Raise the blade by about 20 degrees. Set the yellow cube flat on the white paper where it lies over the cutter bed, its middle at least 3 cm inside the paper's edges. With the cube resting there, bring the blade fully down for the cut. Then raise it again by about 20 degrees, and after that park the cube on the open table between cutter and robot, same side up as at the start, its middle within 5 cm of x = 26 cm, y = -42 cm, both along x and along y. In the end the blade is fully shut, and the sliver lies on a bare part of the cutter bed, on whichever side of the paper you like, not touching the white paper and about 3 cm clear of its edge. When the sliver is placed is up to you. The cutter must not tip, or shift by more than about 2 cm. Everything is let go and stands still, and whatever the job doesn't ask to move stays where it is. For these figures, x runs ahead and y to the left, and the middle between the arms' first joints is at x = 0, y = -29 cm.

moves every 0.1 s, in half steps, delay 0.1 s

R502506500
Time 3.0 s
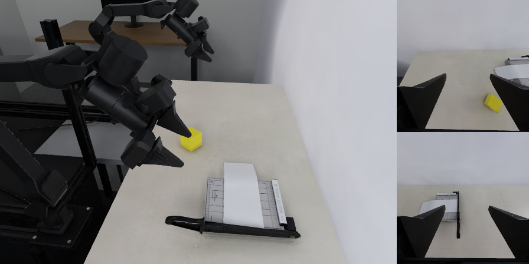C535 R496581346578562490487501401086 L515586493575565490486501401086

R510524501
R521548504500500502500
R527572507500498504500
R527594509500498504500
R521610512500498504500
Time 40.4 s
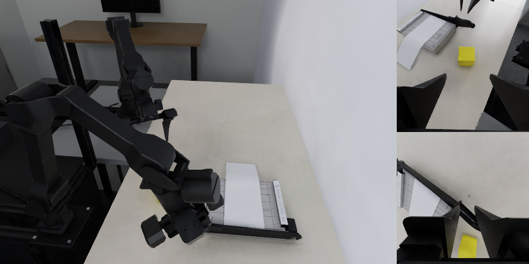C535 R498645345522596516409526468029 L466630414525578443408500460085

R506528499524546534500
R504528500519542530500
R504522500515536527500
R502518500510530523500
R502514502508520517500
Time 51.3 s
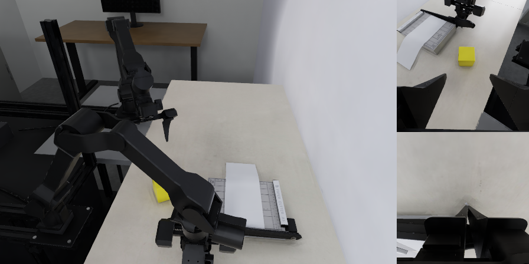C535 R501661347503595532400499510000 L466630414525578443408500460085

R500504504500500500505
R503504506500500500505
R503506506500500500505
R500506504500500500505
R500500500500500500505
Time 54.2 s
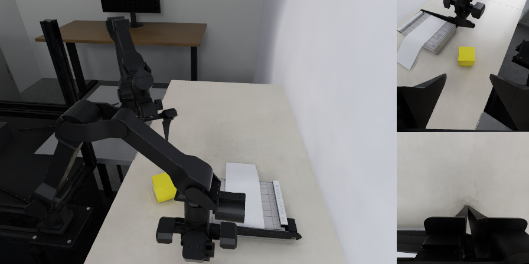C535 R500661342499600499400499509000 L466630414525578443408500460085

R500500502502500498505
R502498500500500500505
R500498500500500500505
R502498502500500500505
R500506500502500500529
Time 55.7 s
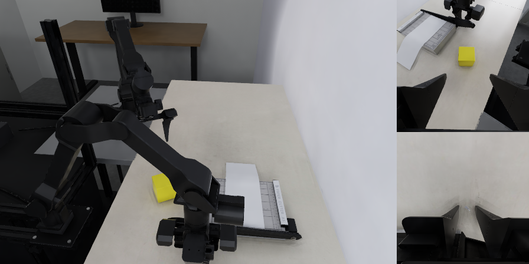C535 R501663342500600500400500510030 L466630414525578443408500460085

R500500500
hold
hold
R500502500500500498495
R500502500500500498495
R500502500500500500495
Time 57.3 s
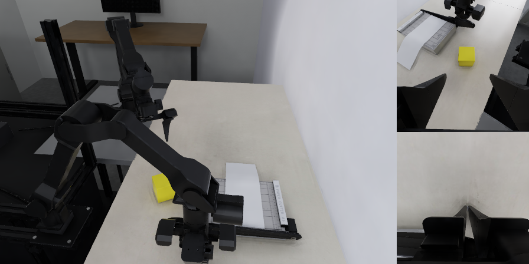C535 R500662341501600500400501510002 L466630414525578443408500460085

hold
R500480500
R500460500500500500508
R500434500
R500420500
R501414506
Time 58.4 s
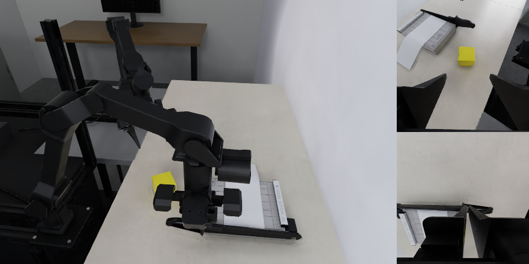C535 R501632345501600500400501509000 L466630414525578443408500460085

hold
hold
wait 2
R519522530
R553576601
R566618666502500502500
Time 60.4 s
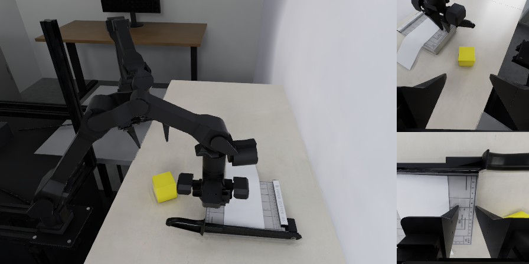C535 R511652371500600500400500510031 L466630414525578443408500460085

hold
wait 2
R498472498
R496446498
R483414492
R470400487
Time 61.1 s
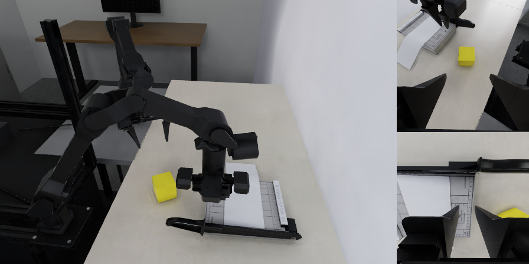C535 R510643371499600500401499510031 L466630414525578443408500460085

R467406487
R468420487
R483456494
R496484498
hold
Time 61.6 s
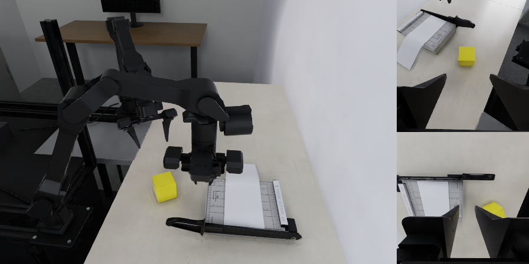C535 R504627368499600500401499510031 L466630414525578443408500460085

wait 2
R506510501500500500487
R510522503500500500487
R510528503
R510528503
R510528503
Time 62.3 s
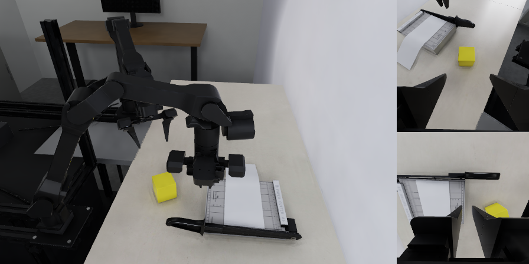C535 R507632369500600500400500510017 L466630414525578443408500460085

R512528503
R512526503
R506516503
R506516503
R508522503
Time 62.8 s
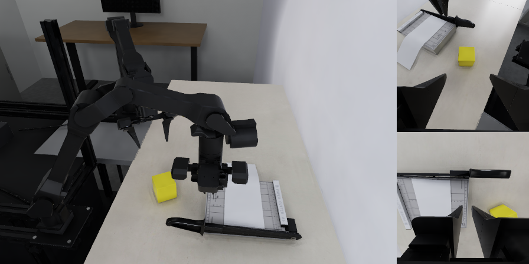C535 R509637370500600500400500510017 L466630414525578443408500460085

R510526501
R510524503
R508522503
R508520501
R506518501
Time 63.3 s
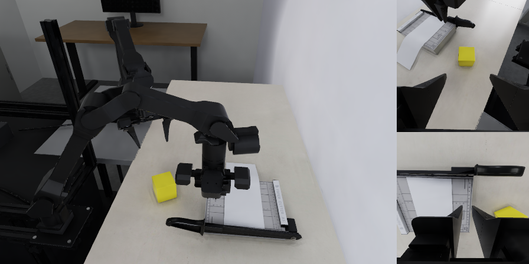C535 R511643370499600500400499510017 L466630414525578443408500460085

R504516502
R504516504
R506514501
R504508500
R500508502
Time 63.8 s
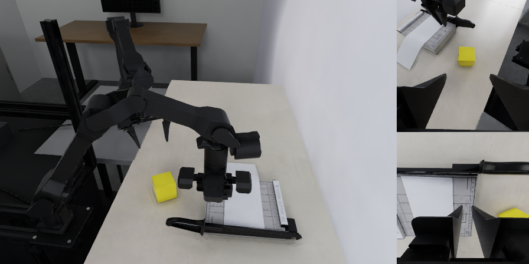C535 R512647371499600500400499510017 L466630414525578443408500460085

R502508500
R500510500
R500510500
R500510500
R500510500
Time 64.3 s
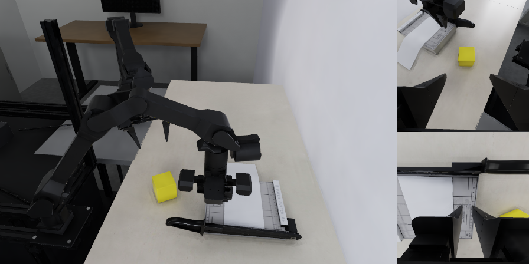C535 R512649371499600500400499510017 L466630414525578443408500460085

R500510500
R500510500
R502508500
R500510500
R500510500
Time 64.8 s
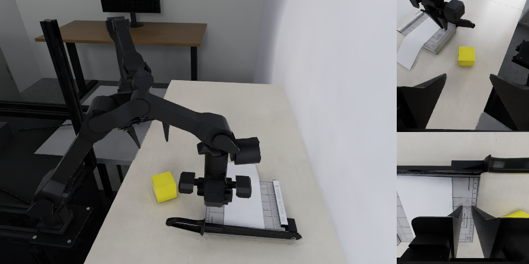C535 R512651371499600500400499510017 L466630414525578443408500460085

R500508500
hold
hold
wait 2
R502500500
R506500499
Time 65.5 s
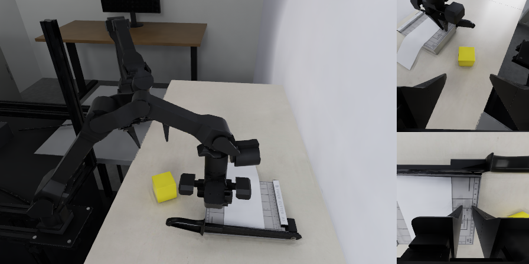C535 R512652371499600500400499510017 L466630414525578443408500460086

R510498501
R510498501
R506500499
hold
hold
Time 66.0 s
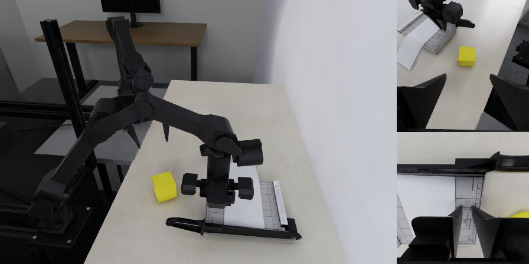C535 R514652371499600500400499510017 L466630414525578443408500460086

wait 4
R500480500
R498460500
R488436497
R477428494
R469424493
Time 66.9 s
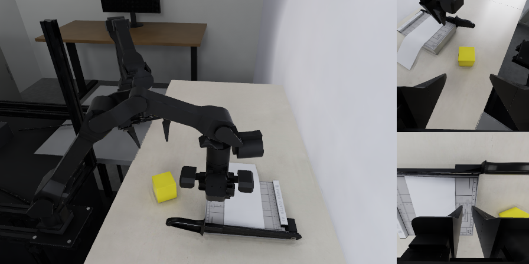C535 R512641370499600500401499510017 L466630414525578443408500460086

R463428492
R463438492
R469448493
R481472496
R494490499
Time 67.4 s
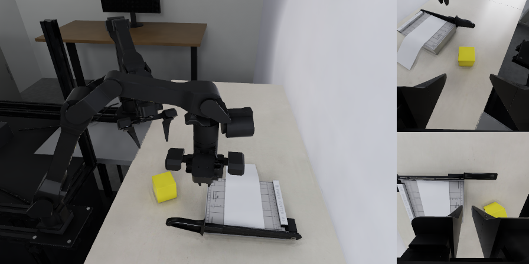C535 R505627369499600500401499510017 L466630414525578443408500460086

hold
hold
hold
hold
hold
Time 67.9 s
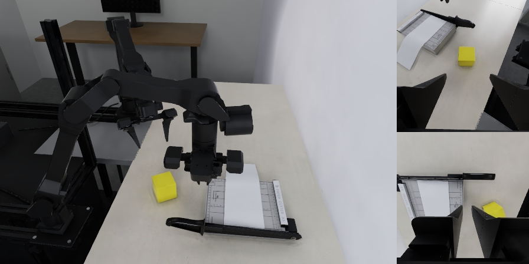C535 R505627369499600500401499510017 L466630414525578443408500460086

hold
hold
hold
hold
hold
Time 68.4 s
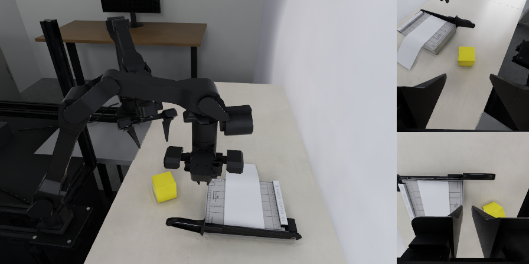C535 R505627369499600500401499510017 L466630414525578443408500460086

hold
hold
hold
hold
hold
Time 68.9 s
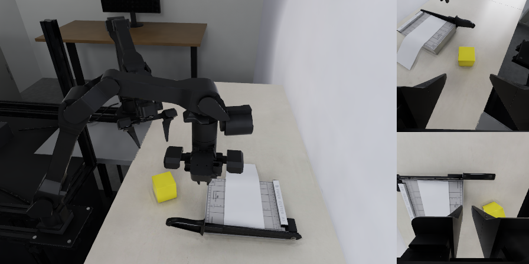C535 R505627369500600500401499510017 L466630414525578443408500460086

done
